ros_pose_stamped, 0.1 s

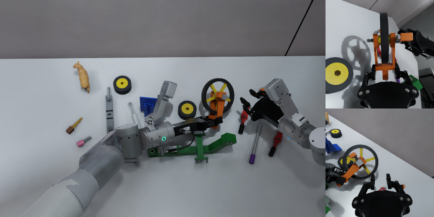R 605 -159 111, 73 53 -43, 64 -75 16, 28. L 562 -58 58, 37 -89 -25, -46 -42 78, 44. Camera 110 81 1052, 44 0 -90, 1 -100 0
right_pose: {position: {x: 0.6049, y: -0.1590, z: 0.1110}, orientation: {x: -0.779, y: -0.331, z: -0.519, w: 0.116}}
right_gripper: {position: 0.0283}
left_pose: {position: {x: 0.5617, y: -0.0583, z: 0.0584}, orientation: {x: 0.786, y: -0.092, z: 0.300, w: 0.533}}
left_gripper: {position: 0.0437}

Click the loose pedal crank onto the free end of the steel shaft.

right_pose: {position: {x: 0.6099, y: -0.1682, z: 0.1051}, orientation: {x: -0.819, y: -0.267, z: -0.500, w: 0.092}}
right_gripper: {position: 0.0295}
left_pose: {position: {x: 0.5616, y: -0.0585, z: 0.0585}, orientation: {x: 0.786, y: -0.092, z: 0.300, w: 0.533}}
left_gripper: {position: 0.0000}
